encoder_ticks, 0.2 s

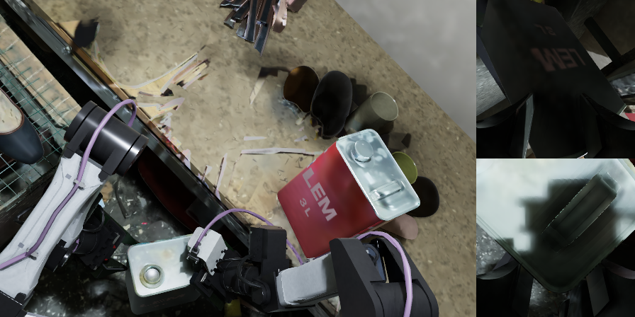R joints 17 106 15 22 -25 -51, 196 -120 -101, 20 50 -84, 95 -30 5, 53. L joints -16 152 23 73 35 -88, 209 38 -143, 28 -68 -68, 78 -25 57, 51. Camera -70 177 870, 47 -27 -84, 17 -90 39
2245,3249,2223,2303,1769,1463,53,1865,3774,2313,2874,2446,1045,51

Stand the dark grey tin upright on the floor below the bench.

2254,3267,2224,2397,1699,1483,48,1854,3784,2331,2950,2536,1050,48
